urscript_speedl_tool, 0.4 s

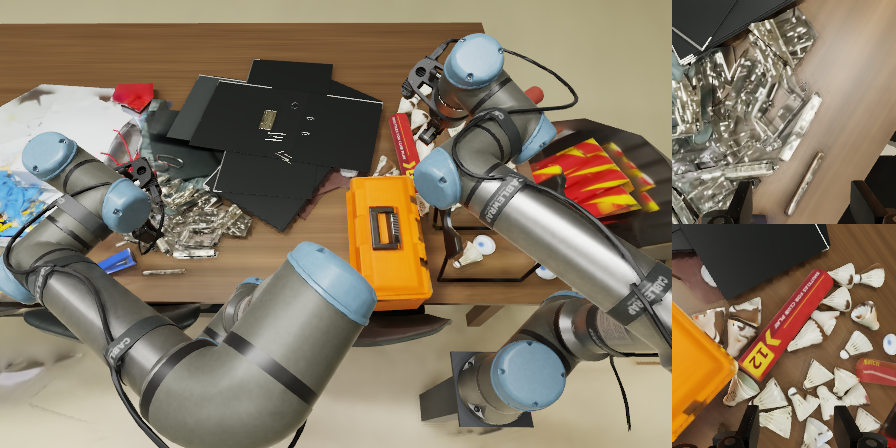R 217 656 600, 7 89 44, 65 -38 66, 52. L -418 774 428, 9 98 15, 51 8 -85, 66. Camera 993, -1 88 48, 100 1 0

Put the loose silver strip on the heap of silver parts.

speedl(in_tool([0.224, -0.075, 0.134, -0.06, -0.07, -0.97]), a=5) # right
rq_move(168) # right
speedl(in_tool([-0.141, 0.024, 0.187, -0.23, -0.26, 0.94]), a=5) # left
rq_move(92) # left
